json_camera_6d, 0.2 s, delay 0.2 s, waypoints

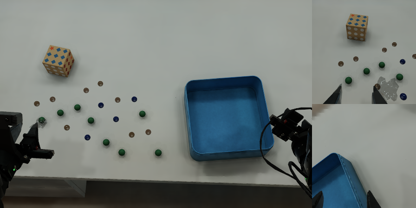R 292 30 771, 8 -52 85, 85 49 22, 46. L -276 49 793, 13 -59 79, 99 7 -11, 32. Camera 872, -2 -40 -91
{"right": {"position": [0.292, 0.030, 0.771], "rotation": [0.528, -0.703, -0.477, 0.846, 0.488, 0.217], "gripper": 0.046}, "left": {"position": [-0.276, 0.049, 0.793], "rotation": [-0.014, -0.803, -0.596, 0.991, 0.067, -0.113], "gripper": 0.032}}

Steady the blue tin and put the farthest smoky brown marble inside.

{"right": {"position": [0.284, 0.007, 0.786], "rotation": [0.707, -0.671, -0.225, 0.707, 0.675, 0.211], "gripper": 0.045}, "left": {"position": [-0.282, 0.038, 0.809], "rotation": [0.033, -0.904, -0.425, 0.992, 0.083, -0.100], "gripper": 0.032}}
